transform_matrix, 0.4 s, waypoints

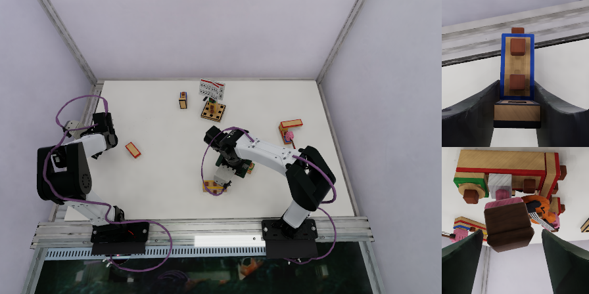R 269 -137 97, 24 -18 -95, 49 87 -4, 64. L 323 479 59, 18 85 -50, 98 -21 -1, 31. Camera -154 -36 928, 48 -3 -88, -2 -100 2
right matrix: -0.840 0.487 0.238 0.269 0.454 0.872 -0.182 -0.137 -0.296 -0.045 -0.954 0.097; gripper: 0.064
left matrix: 0.112 0.977 0.182 0.323 0.489 -0.213 0.846 0.479 0.865 -0.006 -0.501 0.059; gripper: 0.031

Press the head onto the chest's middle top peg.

right matrix: -0.841 0.486 0.239 0.254 0.451 0.873 -0.188 -0.124 -0.300 -0.050 -0.953 0.155
left matrix: 0.112 0.977 0.182 0.323 0.489 -0.214 0.846 0.478 0.865 -0.006 -0.502 0.059; gripper: 0.000
